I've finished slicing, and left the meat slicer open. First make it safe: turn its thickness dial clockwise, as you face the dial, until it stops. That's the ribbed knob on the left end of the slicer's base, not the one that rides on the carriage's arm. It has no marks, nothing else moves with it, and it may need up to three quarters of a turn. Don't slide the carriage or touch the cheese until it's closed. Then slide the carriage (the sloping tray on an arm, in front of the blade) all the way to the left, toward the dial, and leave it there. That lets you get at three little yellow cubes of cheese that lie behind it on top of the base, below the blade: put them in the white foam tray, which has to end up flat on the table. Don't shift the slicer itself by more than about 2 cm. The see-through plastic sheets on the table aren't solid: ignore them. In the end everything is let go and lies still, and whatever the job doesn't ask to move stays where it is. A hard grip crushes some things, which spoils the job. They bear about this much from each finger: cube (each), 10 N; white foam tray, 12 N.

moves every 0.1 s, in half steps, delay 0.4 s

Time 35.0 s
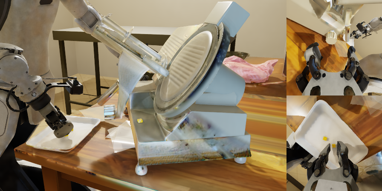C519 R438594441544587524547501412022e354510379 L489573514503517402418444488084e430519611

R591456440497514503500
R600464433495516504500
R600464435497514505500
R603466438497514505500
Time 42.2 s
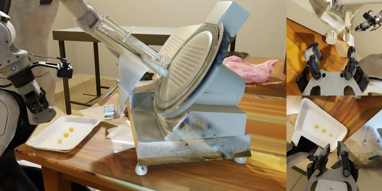C519 R432576423537592512530501405023e352484373 L489573514503517402418444488084e430519611

hold
hold
hold
hold
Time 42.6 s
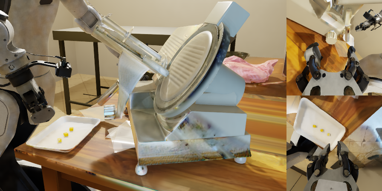C519 R432576422537592512530500405023e351482373 L489573514503517402418444488084e430519611

hold
hold
hold
hold
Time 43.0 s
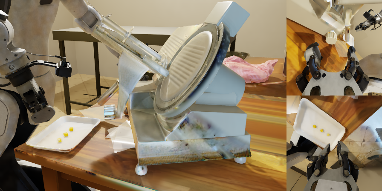C519 R432576422537592512530500405023e351482373 L489573514503517402418444488084e430519611

hold
hold
hold
hold
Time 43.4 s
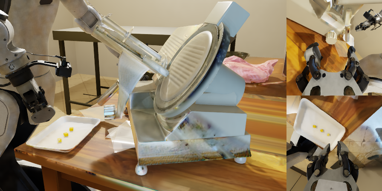C519 R432576422537592512530500405023e351482373 L489573514503517402418444488084e430519611

done
